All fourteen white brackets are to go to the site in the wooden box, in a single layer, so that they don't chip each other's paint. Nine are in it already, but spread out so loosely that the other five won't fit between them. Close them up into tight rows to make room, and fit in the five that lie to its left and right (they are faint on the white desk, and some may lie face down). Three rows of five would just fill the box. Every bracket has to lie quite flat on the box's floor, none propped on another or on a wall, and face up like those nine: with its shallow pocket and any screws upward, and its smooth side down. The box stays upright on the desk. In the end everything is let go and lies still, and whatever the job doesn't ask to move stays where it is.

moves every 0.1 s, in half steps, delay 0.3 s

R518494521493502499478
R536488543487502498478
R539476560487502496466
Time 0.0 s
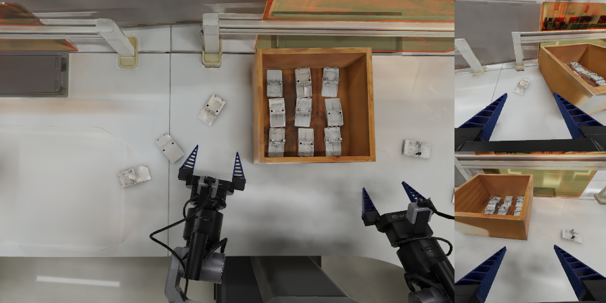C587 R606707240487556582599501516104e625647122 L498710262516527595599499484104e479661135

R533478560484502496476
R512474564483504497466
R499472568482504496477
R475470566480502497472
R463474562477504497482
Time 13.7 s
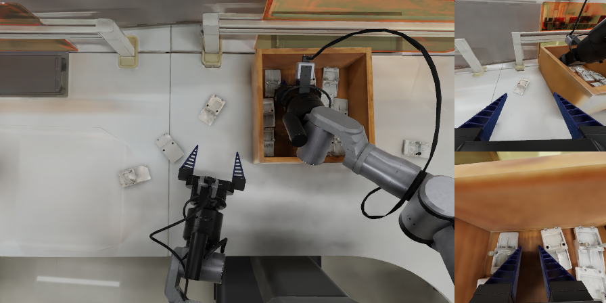C587 R552734315495573568600505502043e596644231 L498710262516527595599499484104e479661135

R506498503500500497533
R507500501501502496523
R513498502501502496513
R510498501
R514498503
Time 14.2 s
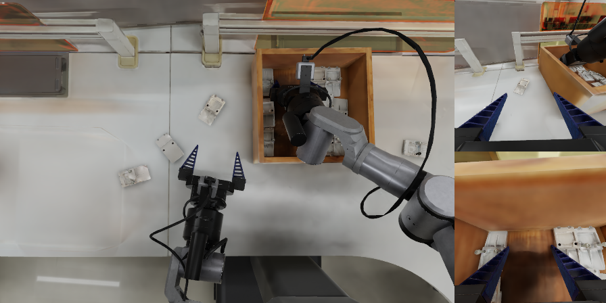C587 R553733315497573568600502502095e596644231 L498710262516527595599499484104e479661135

R514500500
R513502502
R506500500
Re500492506
hold
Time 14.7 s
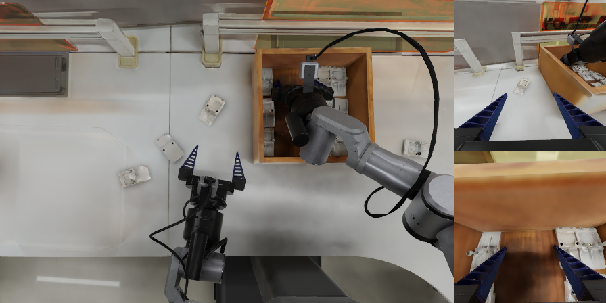C587 R556733315498573568600501502102e598644231 L498710262516527595599499484104e479661135

R501498504
hold
hold
hold
hold
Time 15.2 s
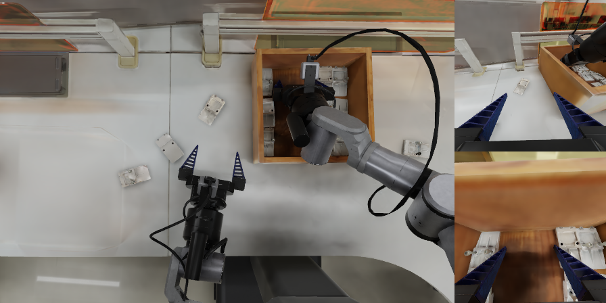C587 R556733315498573568600500502103e598643232 L498710262516527595599499484104e479661135

hold
hold
R500470500
R500442500
R496410501
R492396494
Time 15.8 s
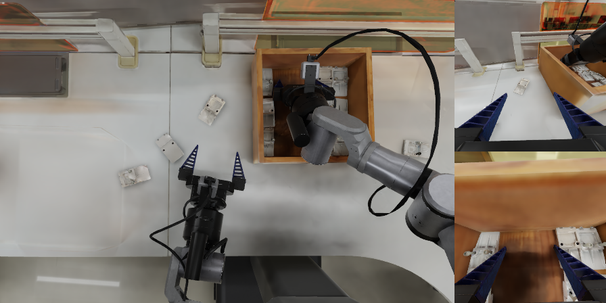C587 R557733315499573568600500502103e599642232 L498710262516527595599499484104e479661135

R492386494500498500496
R492384494
R514394486499508501494e538464510
R537408475493518501500e538474505
R548448466489524503500
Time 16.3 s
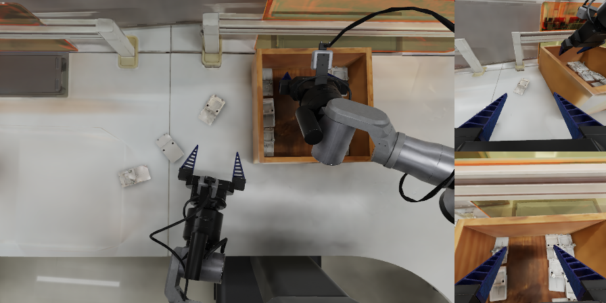C587 R557709314500574568600499501100e610632238 L498710262516527595599499484104e479661135

R554472469491526503500
R560492467490528501500
R560498467489528503500
R560500467489528503494
R562500467489528503494
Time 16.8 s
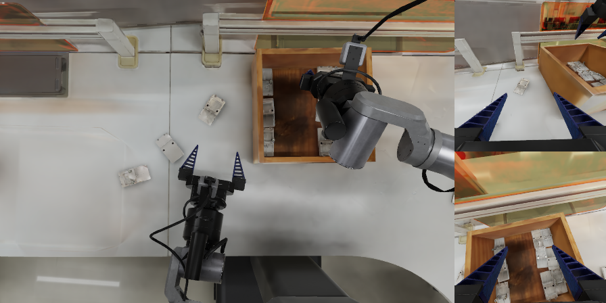C587 R569694307511578561598500482096e619626240 L498710262516527595599499484104e479661135

R562500467489528506495
R562500467490528507500
R562500467491528506500
R560500467490528504500
R560502467489528506500
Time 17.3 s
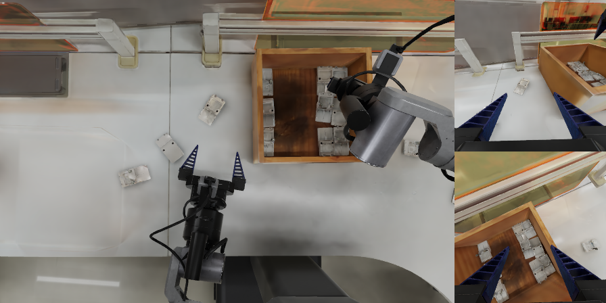C587 R585694299523585548590500457089e626625238 L498710262516527595599499484104e479661135

R561504468490528507500
R562508467491530508495
R561512465491530508495
R560516467491530508495e543484481
R560518467491530508500e543482481
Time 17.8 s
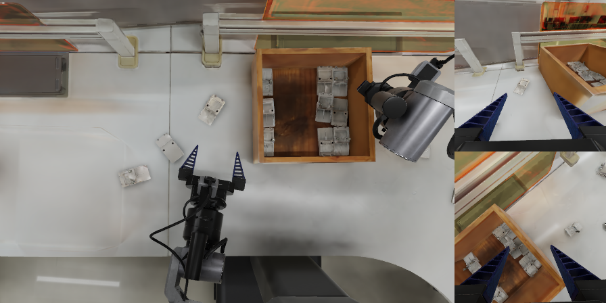C587 R601695290529590534576500435088e636625234 L498710262516527595599499484104e479661135

R561520471493528507500
R558526468493530510500
R557530469494530511500
R555532471496530510500
R553536471496530510495
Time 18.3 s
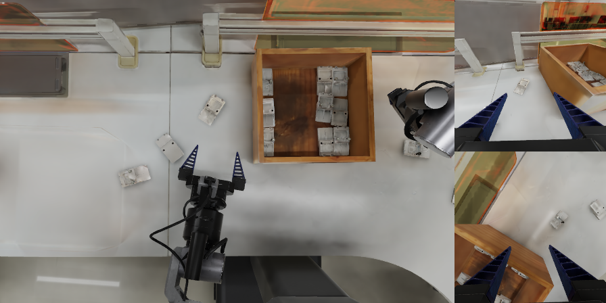C587 R616699281529594519555500417082e646623228 L498710262516527595599499484104e479661135

R553538471496530510495
R555538471496530510495
R554538472497528511500
R554540472497530511500
R553540471497530511500
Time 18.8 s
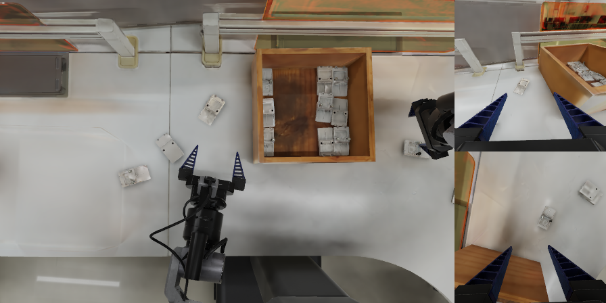C587 R630708274523597508531500405078e655625220 L498710262516527595599499484104e479661135

R531522483499518507500
R528520486500516506500
R524526487500518508500
R534528480497518506500
R518514490500510503500
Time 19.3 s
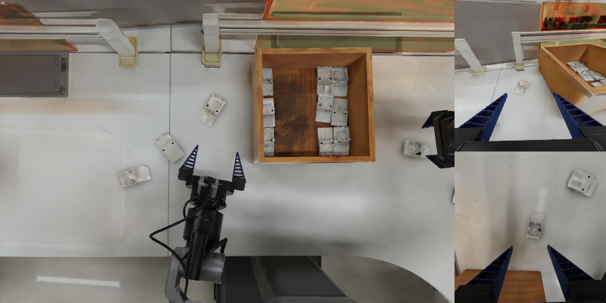C587 R641717268515599502510500400076e661626212 L498710262516527595599499484104e479661135

R513514496500510503500
R507520499501510504500
R507520496501510504500
R504516496500508503500
R503512497500506503500
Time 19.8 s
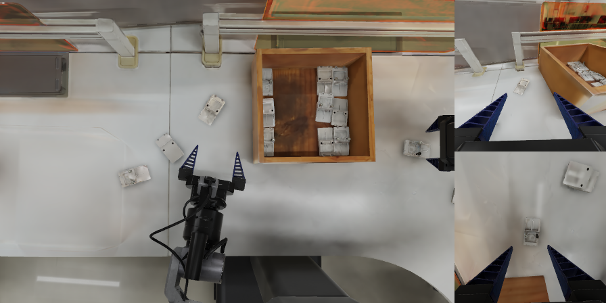C587 R646722266511599500497500400076e662627209 L498710262516527595599499484104e479661135

R503512497500506503500
R506512497500506503500
R503512497500506503500
R503510497500506503500
R500504500
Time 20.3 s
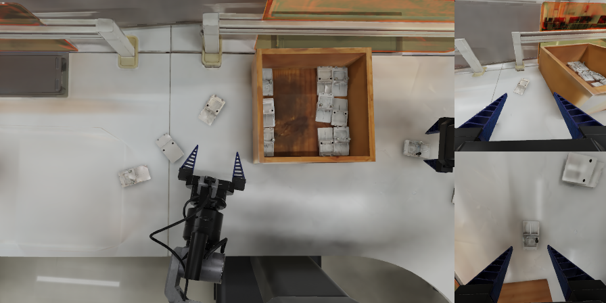C587 R647726265509600499491500400076e663629208 L498710262516527595599499484104e479661135

R500502500
hold
hold
hold
R496516499
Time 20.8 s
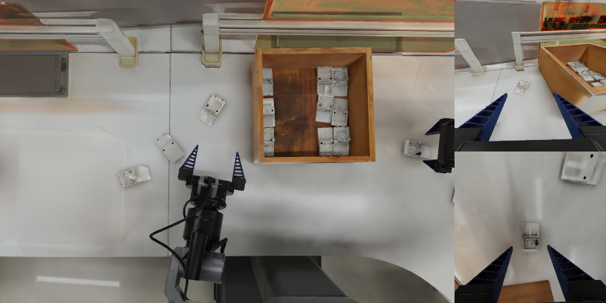C587 R648727264507600499488500401076e662630208 L498710262516527595599499484104e479661135

R494528500
R496530496
R500518497
R501516499
R501516499
R501514499
R503514497
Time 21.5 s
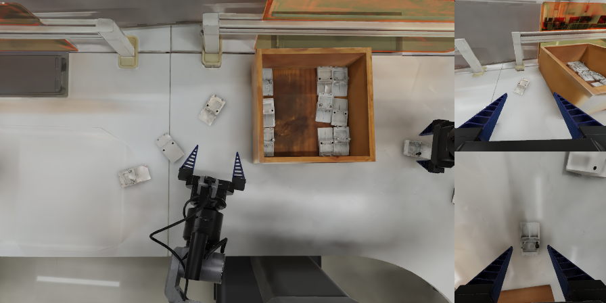C587 R646732264507600499487500401076e661633208 L498710262516527595599499484104e479661135

R501514499
R501514499
R501512499
R503508497
R503504497
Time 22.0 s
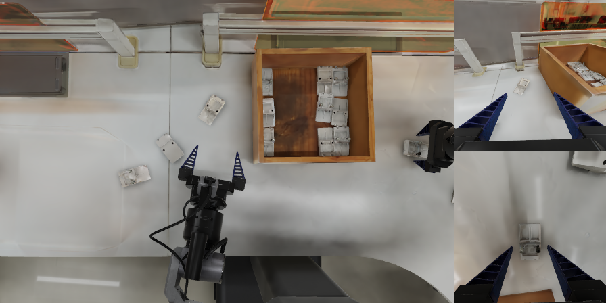C587 R646736264507600499487500401076e660634209 L498710262516527595599499484104e479661135

hold
hold
hold
R500500500500500500460
R500500500500500500460
R500500500500500500466
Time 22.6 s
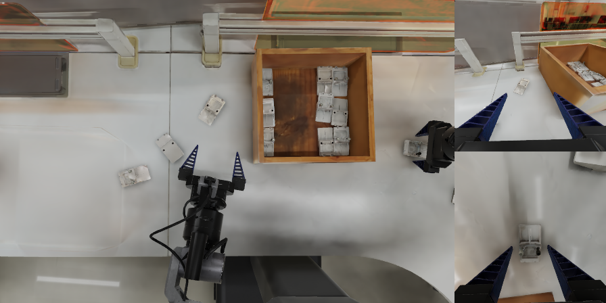C587 R646737264507600499488500401076e659635209 L498710262516527595599499484104e479661135

R500500500500500500484
R500500500500500500484
R500500500500500500484
R500470500 L499500507493502501495
R497442500500498500490 L500502514486506503495
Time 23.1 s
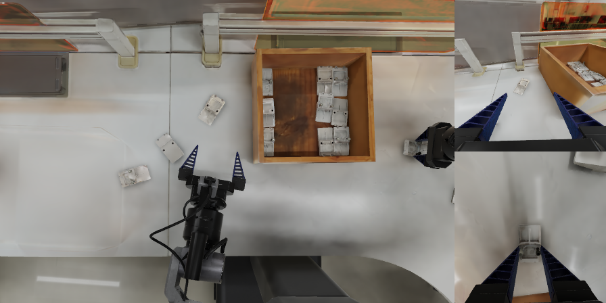C587 R646737264507600499488500401044e659634209 L498710262516527595599499484104e479661136

R483428506500488500490 L498494521486506503493
R467430507501478501490 L498496518486504503495
R470446507501482501490 L498496516490504501500
R466452505500476500490 L498496516489504503495
R452450505500468500490 L497498517484506504500
R463464505501478501490 L500492514491504503500
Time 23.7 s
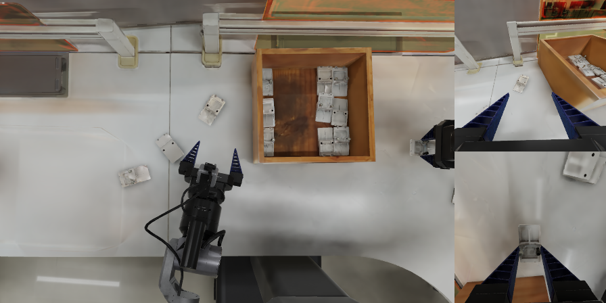C587 R643724264507600499497500400044e663628208 L498711265519539590598499480095e476663139

R463466503501476501490 L498496516491504503500
R456456501500468500490 L498504516486504503500
R463464505500476500490 L498494516493504504500
R465466504500476500490 L500496514491504503494
R453458501500468500490 L498504516486504503494
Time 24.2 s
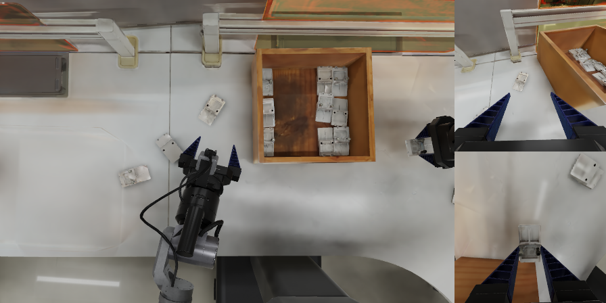C587 R634714265507600501520500402044e663625211 L498712268521550584597499476090e471664145

R462466504501478501490e491502511 L498496516491504503500
R462470504500476500490e489506514 L500498514490504504500
R450466504500468500490 L498504516486504506500
R435460508501462501490 L498500521486506506494
R436464504500462500490 L497504520483506506494e470496561
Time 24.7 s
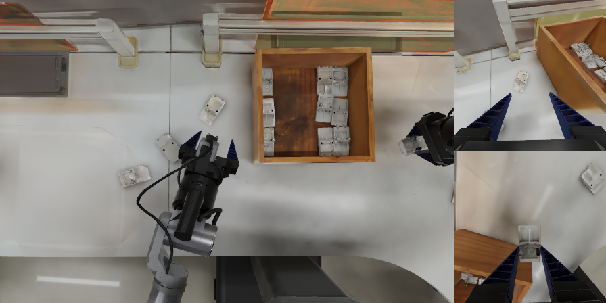C587 R624706265506600503542500409044e660623215 L498712270522559578596499473085e466665154

R435470502500462500490 L496504521483506506495
R434474504500462500490 L498506521483506506500
R434480504500464500490 L500508520483506506500
R432482505500464500490 L500508520484506507500
R434486504500464500490 L498508518484506507500
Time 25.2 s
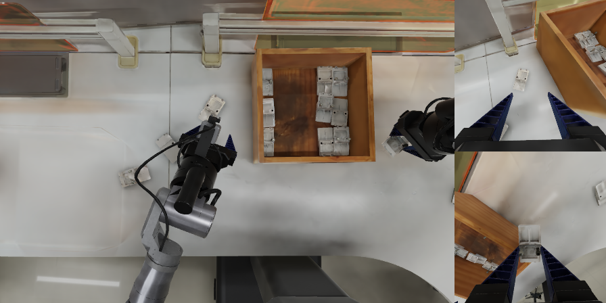C587 R609698267505600505569500428044e654623222 L497714275523571566595500468078e461665168

R432490505500464500490e459484535 L498508518483506506500
R432496505500466500490e456482535 L498508521483508508500
R433496507501466499490 L498510521483508508500
R434498504500466500490 L498510518483506508495
R432498505500466500490 L497512517483506508495
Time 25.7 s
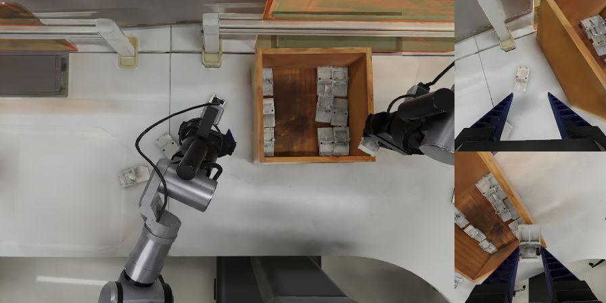C587 R591695267503600506589500454044e643623231 L497716279522582553593499463078e459664183

R435500505501466499490 L498512518484506507500
R435500505501466499490 L497512520483506508500
R442516504500470500490e448494518 L498512518483506508500
R446532502500474500490e452500514 L500512520483506508500
R466550500499482499490 L500514517483506508500
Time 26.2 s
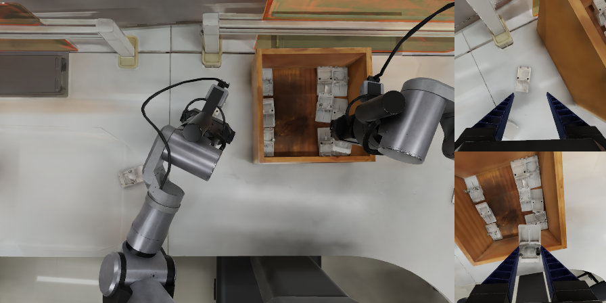C587 R574695268501600507599500485044e630623237 L496719283518590539591500458073e461660199

R480560500500490500490 L500514517483506508500
R497568497 L498514516483506508500
R501568493 L497514517484506510500
R503562494 L497514517486504508500
R501552496 L500512514487504507500
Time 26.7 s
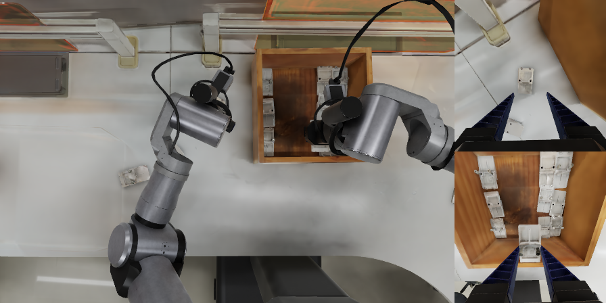C587 R564706269499600507600501502044e620626239 L495723288513596524588500453073e467655213

R501542496 L499510510489504506500
R500524497 L500506506494502503500
R501518499 L499504504494500503500
R500520500 L500506506494502503500
R501522499 L501504507496502504500
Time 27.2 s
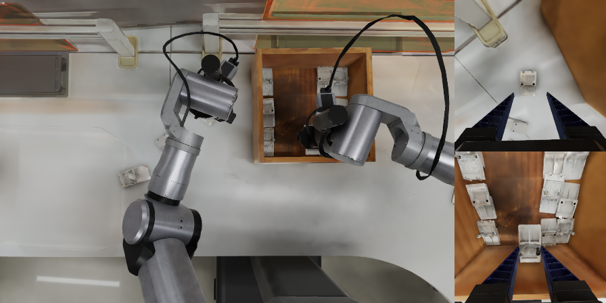C587 R564720268499600507600500502044e618632237 L495726291507599512586500449073e474650223

R499516499 L500504503
R500512500 L500502503497502503500
R501512499 L499504504
R501512499 L500502506497502503500
R499512499 L499502504
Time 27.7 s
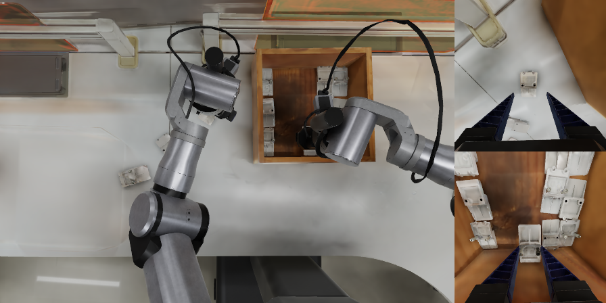C587 R564724268499600507600501502044e617635236 L495727292505600508586500448073e478648226

R500510500 L501502504
R500504500 L499502501
Re499510496
Re499508496
hold
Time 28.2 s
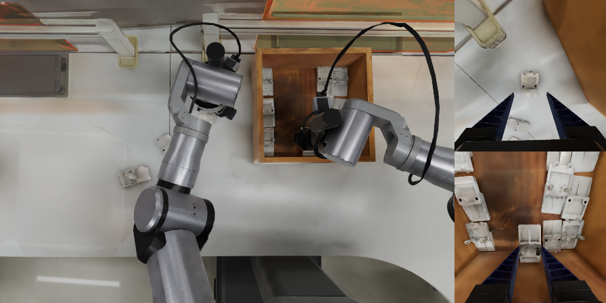C587 R564727267499600507600501502044e617636236 L495727293504600507585500448073e480646228

hold
hold
hold
R501510499
R500520497
